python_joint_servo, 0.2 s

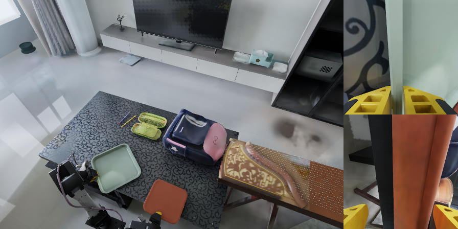R joints 98 120 40 -47 66 36, 124 -38 15, 93 -11 -34, 34 1 94, 63. L joints 63 110 59 -49 37 16, 214 430 20, 47 -40 -79, 61 -51 61, 9. Camera -113 -198 1214, 62 22 -75, 33 -94 0
right.servo_j([1.710, 2.086, 0.706, -0.825, 1.148, 0.633])
right.gripper.move(0.063)
left.servo_j([1.095, 1.928, 1.033, -0.859, 0.648, 0.287])
left.gripper.move(0.009)

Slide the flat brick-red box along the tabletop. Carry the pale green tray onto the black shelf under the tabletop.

right.servo_j([1.730, 2.094, 0.702, -0.824, 1.202, 0.670])
right.gripper.move(0.064)
left.gripper.move(0.000)
